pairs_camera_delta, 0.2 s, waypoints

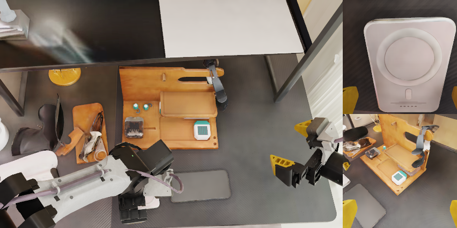R 254 65 717, -70 -39 60, 67 -64 37, 94. L -99 210 855, -7 43 90, 14 90 -42, 93. Camera 889, 7 -44 -90

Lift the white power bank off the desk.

R: position x=+0 y=+0 z=+0 rotation rx=+0.0 ry=+0.1 rz=+0.0 grip=+1 | L: position x=-1 y=+7 z=+8 rotation rx=-1.4 ry=-0.6 rz=+0.2 grip=+1
